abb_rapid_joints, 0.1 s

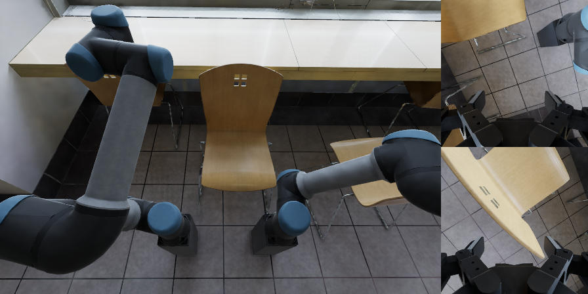R joints -281 -56 26 -61 -78 -160, 55 -956 166, 19 -5 -98, 84 -50 19, 85. L joints -192 -109 86 -67 -90 97, 340 316 168, 0 0 -100, -94 34 0, 84. Camera -192 48 684, 55 -1 -83, 0 -100 1
T_ROB_R: MoveAbsJ [-280.6,-55.7,25.8,-61.2,-78.4,-160.1], vmax, fine, tool0;
T_ROB_R: g_MoveTo 84.9;
T_ROB_L: MoveAbsJ [-192.1,-109.5,86.4,-66.8,-89.9,97.5], vmax, fine, tool0;
T_ROB_L: g_MoveTo 84.4;

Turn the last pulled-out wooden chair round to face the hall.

T_ROB_R: MoveAbsJ [-280.8,-56.2,26.6,-61.0,-78.5,-159.7], vmax, fine, tool0;
T_ROB_L: g_MoveTo 84.5;
